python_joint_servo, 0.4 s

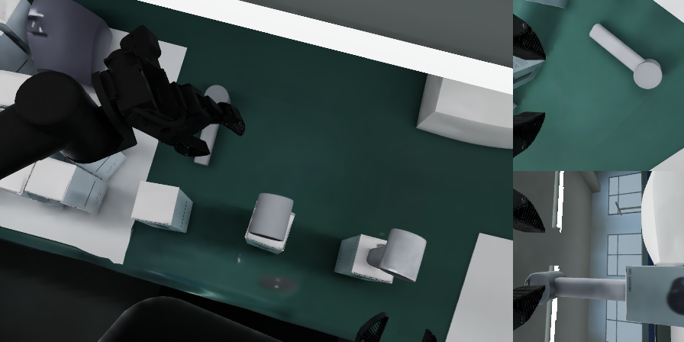R joints 49 -28 26 -89 -147 65 72, 134 -222 279, 97 -10 21, 10 99 0, 62. L joints -18 54 -40 -119 147 7 69, 354 132 213, 11 -38 -92, 61 -70 36, 62. Camera 159 12 964, 20 6 -98, 27 -96 0
right.servo_j([0.847, -0.493, 0.459, -1.551, -2.560, 1.131, 1.265])
right.gripper.move(0.062)
left.servo_j([-0.316, 0.936, -0.696, -2.069, 2.569, 0.116, 1.211])
left.gripper.move(0.062)

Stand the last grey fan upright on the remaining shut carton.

right.gripper.move(0.064)
left.servo_j([-0.383, 0.911, -0.742, -1.976, 2.518, 0.229, 1.214])
left.gripper.move(0.063)
